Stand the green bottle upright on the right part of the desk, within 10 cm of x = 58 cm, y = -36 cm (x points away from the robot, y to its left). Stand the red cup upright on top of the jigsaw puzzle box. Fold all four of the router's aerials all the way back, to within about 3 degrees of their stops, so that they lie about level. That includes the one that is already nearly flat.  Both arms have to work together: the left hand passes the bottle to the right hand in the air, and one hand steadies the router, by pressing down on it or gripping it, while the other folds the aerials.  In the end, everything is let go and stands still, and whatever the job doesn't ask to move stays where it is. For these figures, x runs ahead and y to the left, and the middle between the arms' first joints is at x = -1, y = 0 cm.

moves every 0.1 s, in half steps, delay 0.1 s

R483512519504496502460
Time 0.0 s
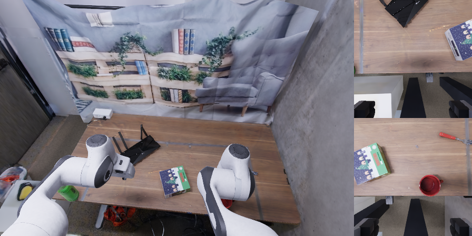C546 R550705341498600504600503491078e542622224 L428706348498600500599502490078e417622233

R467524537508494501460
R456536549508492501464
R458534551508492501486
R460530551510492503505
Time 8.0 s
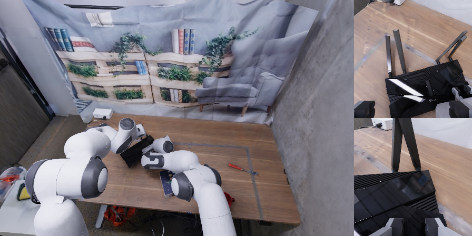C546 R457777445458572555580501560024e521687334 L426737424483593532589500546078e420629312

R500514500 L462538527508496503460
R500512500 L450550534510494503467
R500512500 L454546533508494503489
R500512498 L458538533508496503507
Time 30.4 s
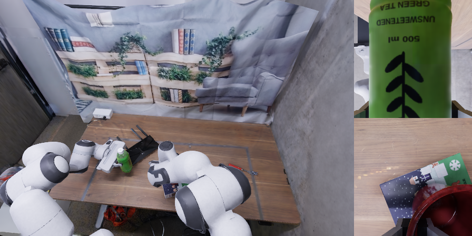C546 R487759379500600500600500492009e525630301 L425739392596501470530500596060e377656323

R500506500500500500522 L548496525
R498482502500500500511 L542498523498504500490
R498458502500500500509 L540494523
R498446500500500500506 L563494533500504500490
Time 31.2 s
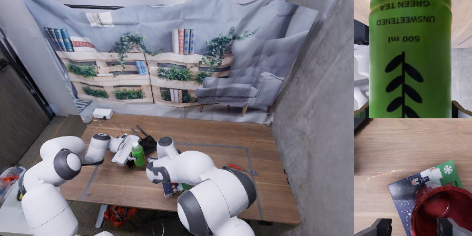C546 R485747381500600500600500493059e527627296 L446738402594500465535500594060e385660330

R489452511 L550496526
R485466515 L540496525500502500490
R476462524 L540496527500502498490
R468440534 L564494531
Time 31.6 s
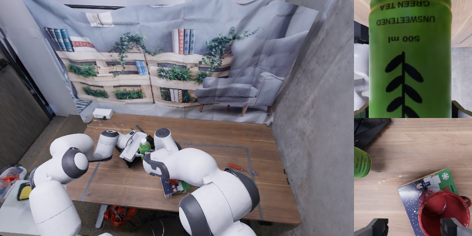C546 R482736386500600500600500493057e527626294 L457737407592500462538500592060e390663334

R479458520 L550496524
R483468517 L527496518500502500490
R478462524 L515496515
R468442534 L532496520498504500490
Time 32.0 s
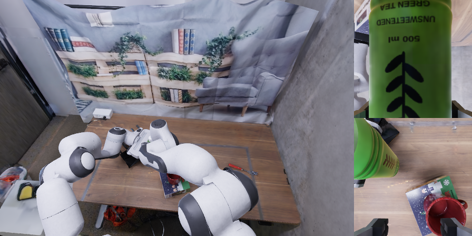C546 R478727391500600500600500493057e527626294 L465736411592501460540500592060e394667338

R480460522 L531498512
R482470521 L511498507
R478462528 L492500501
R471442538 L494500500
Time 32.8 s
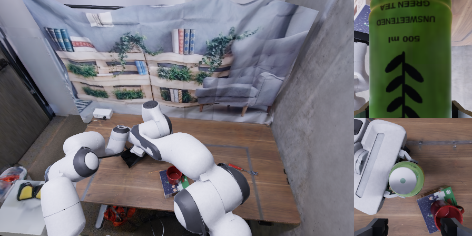C546 R469710404500600500600500493057e523630300 L469736413591501459541501591060e396669339

R486468527
R489482517
R495494518
R499498518
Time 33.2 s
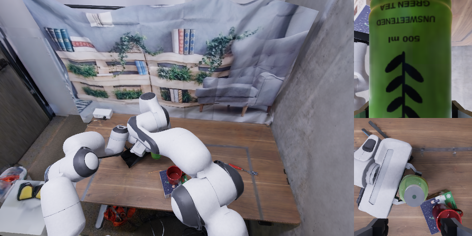C546 R467705409500600500600500492057e522634304 L469736413591501459541501591060e396669339

R499500518
R499498514
R499498512
R501500514
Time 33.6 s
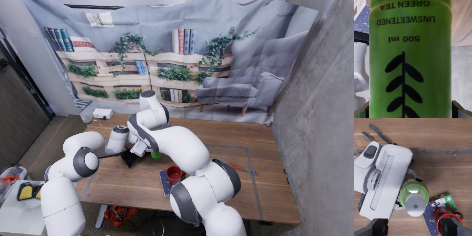C546 R467705412500600500600500492057e521636306 L469736413591501459541501591060e396669339

R501500514
R499498510
R498498504
hold
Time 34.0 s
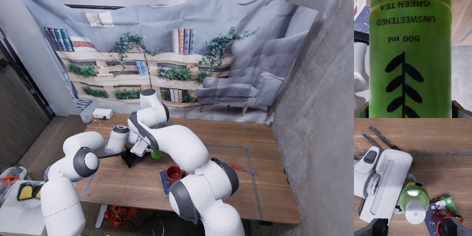C546 R467705414500600500600500492057e520638308 L469736413591501459541501591060e396669339

hold
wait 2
R500516498
R502530500
R502536500
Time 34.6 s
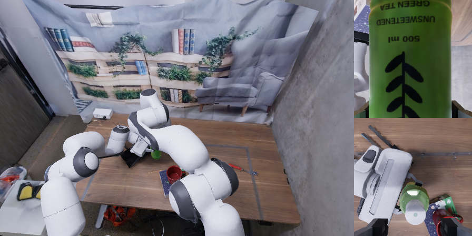C546 R467708414501600499600499493057e520638308 L469736413591501459541501591060e396669339

R502522502
R502512500
R500512500
R502516500
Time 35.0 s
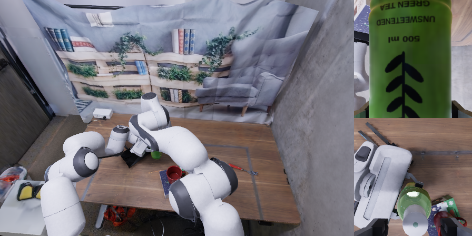C546 R467712414501600499600499493057e520639309 L469736413591501459541501591060e396669339

R502516500
R502514500
R500516500
R500512500
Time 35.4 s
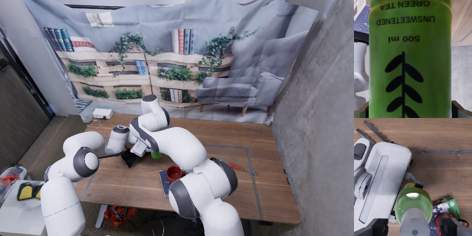C546 R468714414500600499600499493057e520639309 L469736413591501459541501591060e396669339

R500506500500500500460
R500500500500500500460
R500498500500500500460
R500500500500500500470
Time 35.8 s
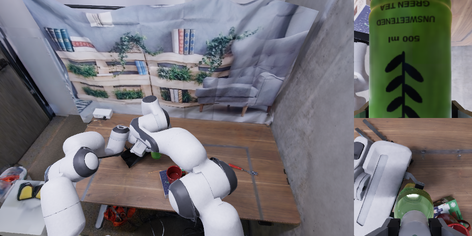C546 R468715414500600499600499493030e520639310 L469736413591501459541501591060e396669339

R500500500500500500470
R500500500500500500470
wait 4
L498500500500500500519
L498500500500500500519
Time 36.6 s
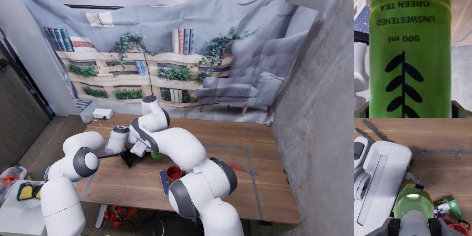C546 R468715414500600499600499493030e520639310 L469736413591501459541501591060e396669339

L500500500500500500518
hold
hold
hold
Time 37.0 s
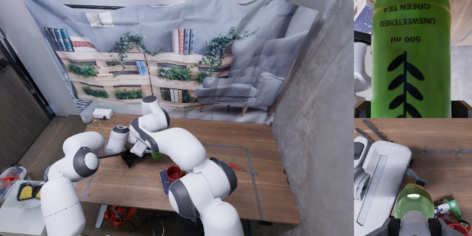C546 R468715414500600499600499493030e520638309 L469736413591501459541501591076e395669339

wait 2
R529500490 L479500510
R557500480 L455500519
R551498482 L459500517
R545498489 L463500515
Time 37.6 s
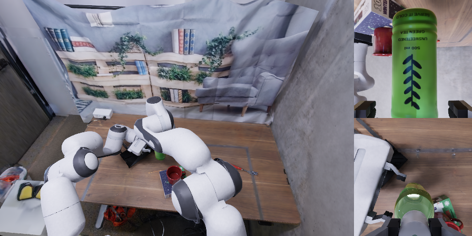C546 R477715412501600499600499492030e523635307 L462736416591501459541501591076e394671339

R550502492 L465500519
R576500492 L448500526
R550496492 L461500517
R541498491 L477502510
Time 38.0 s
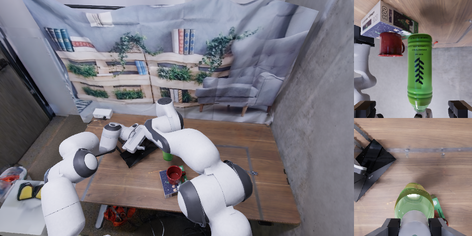C546 R489715411501600499600499492030e528631303 L454736420591501459541501591076e392675340

R550502494 L483500511
R576500494 L471500514
R550498496 L477502510
R540502493 L492500503
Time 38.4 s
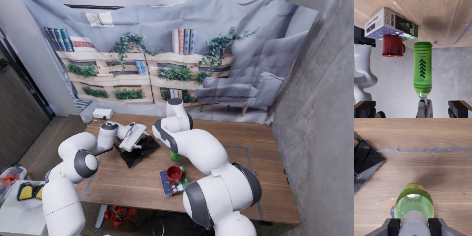C546 R500715410501600499600499492030e532629300 L450736422591501459541501591076e392678340

R550504492
R576502492
R550498494
R539502491
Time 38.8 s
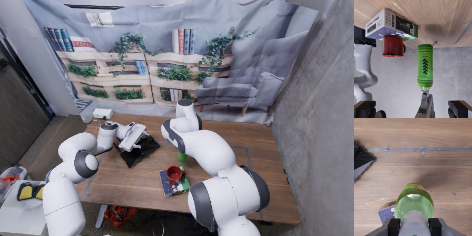C546 R511715409501600499600499492030e535627298 L450736422591501459541501591076e392678341

R549508490
R575508490
R550502494
R537504491
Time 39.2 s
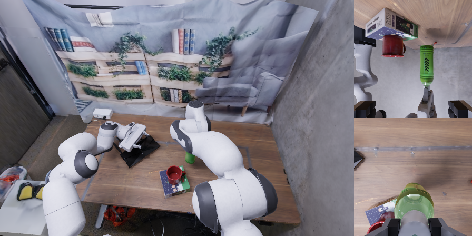C546 R524717407501600499600499492030e538625296 L450736422591501459541501591076e392678340

R547508488
R575510486
R550506492
R537506491
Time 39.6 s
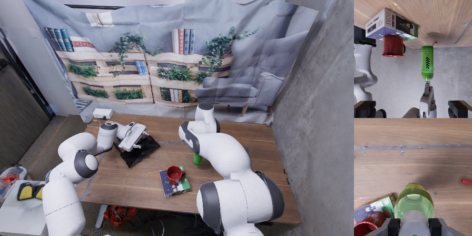C546 R536718405501600499600499492030e541624294 L450736422591501459541501591076e392678340

R547508490
R575512486
R549506490
R535508491
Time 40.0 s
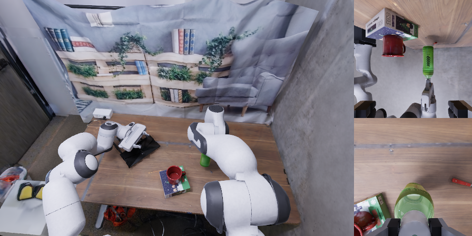C546 R546720404501600499600499492030e543624294 L450736422591501459541501591076e392678340

R547510490
R575514486
R549508490
R535506491
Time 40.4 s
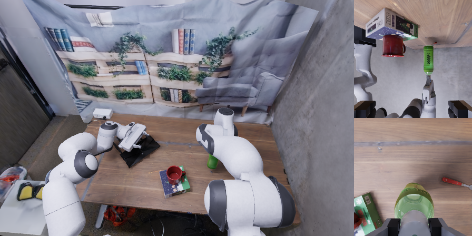C546 R559723401501600499600499492030e546624293 L450736422591501459541501591076e392678340

R547508488
R575514484
R549508490
R530516496
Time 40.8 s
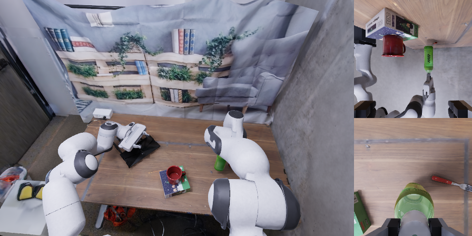C546 R571725399501600499600499492030e548624294 L450736422591501459541501591076e392678340

R530524496
R546530493
R538522495
R512508499
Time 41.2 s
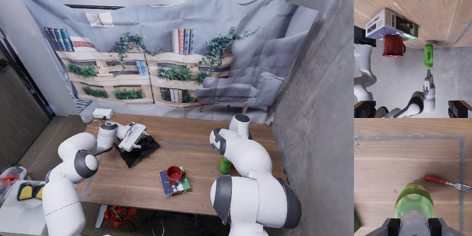C546 R578730398501600499600499493030e550625295 L450736422591501459541501591076e392678340

R502514500
R502520500
R504524500
R504516502
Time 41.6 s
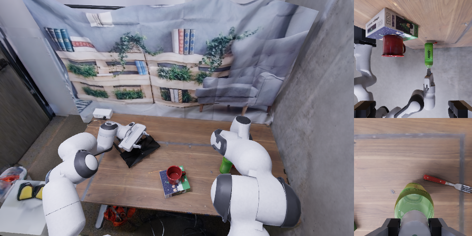C546 R578733398501600499600499493030e550626297 L450736422591501459541501591076e392678340

R504512500
R502514500
R504516500
R502512500
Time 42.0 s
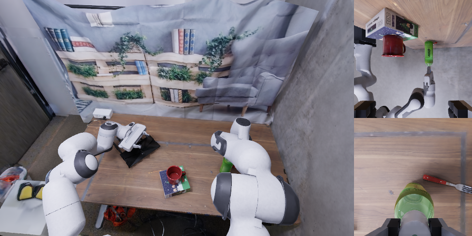C546 R579736397501600499600499493030e551626298 L450736422591501459541501591076e392678340

R502504500
hold
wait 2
R500500500502500500522
R500500500502500500522
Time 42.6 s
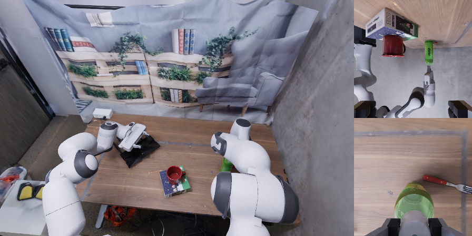C546 R579736398501600499600499493030e551627298 L450736422591501459541501591076e392678340

R500500500500500500522
hold
hold
hold
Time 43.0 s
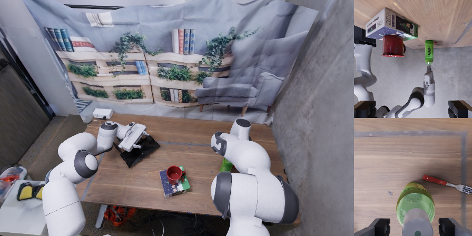C546 R579736398501600499600499493052e551627298 L450736422591501459541501591076e392678340

hold
R500472500500500500509
R500444500500500500509
R500410498500500500522
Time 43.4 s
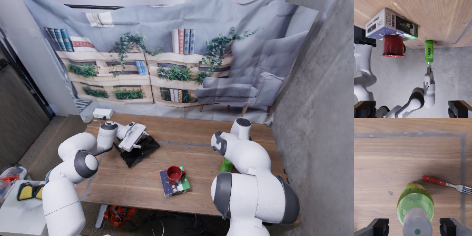C546 R579731398500600500600500493061e551625296 L450736422591501459541501591076e392678340

R500402496498500500517
R500420498498500500508
R500440500
R500476500
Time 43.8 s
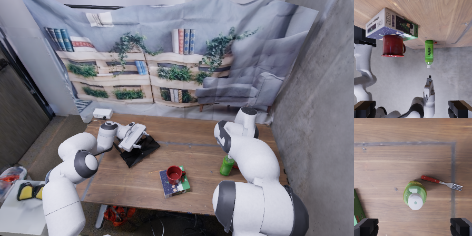C546 R579713398499600500600501493077e550622289 L450736422591501459541501591076e392678340

R500494500
hold
hold
hold
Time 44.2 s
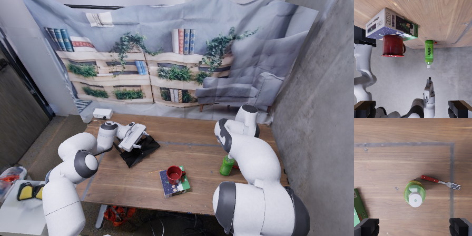C546 R579713397500600499600500493077e550622288 L450736422591501459541501591076e392678340

hold
hold
hold
hold
hold
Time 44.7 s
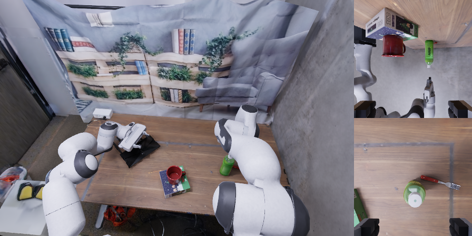C546 R579713398500600499600500493077e550622289 L450736422591501459541501591076e392678340

hold
hold
hold
hold
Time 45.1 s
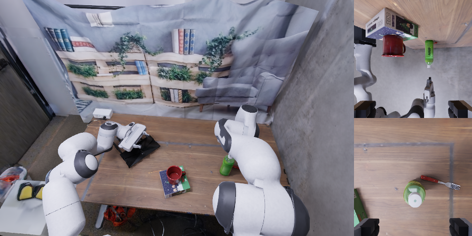C546 R579713398500600499600500493077e550622289 L450736422591501459541501591076e392678340

hold
hold
